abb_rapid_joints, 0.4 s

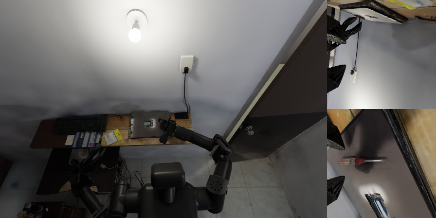R joints -64 -30 66 -105 56 0 76, 574 -2 55, 64 18 -75, 23 89 40, 50. L joints 11 21 50 -92 -162 70 72, 332 403 160, 75 -63 18, 2 30 96, 41. Camera -91 2 1206, 56 0 -83, -3 -100 -2
T_ROB_R: MoveAbsJ [-64.5,-29.6,66.2,-105.0,55.9,-0.1,76.0], vmax, fine, tool0;
T_ROB_R: g_MoveTo 50.0;
T_ROB_L: MoveAbsJ [11.3,21.3,49.7,-91.5,-161.8,70.0,71.6], vmax, fine, tool0;
T_ROB_L: g_MoveTo 41.1;

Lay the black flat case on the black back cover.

T_ROB_R: MoveAbsJ [-66.3,-28.5,65.6,-103.1,54.7,-1.0,76.5], vmax, fine, tool0;
T_ROB_R: g_MoveTo 84.8;
T_ROB_L: g_MoveTo 41.6;
